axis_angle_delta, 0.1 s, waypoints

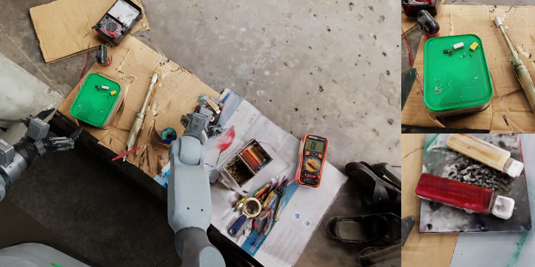R 624 -119 7, 55 4 -83, 7 -100 0, 101. L 418 224 232, 81 -10 -58, -13 -99 0, 101. Camera 361 -217 1198, 17 8 -98, 41 -91 0

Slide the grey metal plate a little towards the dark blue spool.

right position: 0.1 0.0 -0.2; rotation: -0.15 -0.27 -0.95 0.9; gripper: 9.9
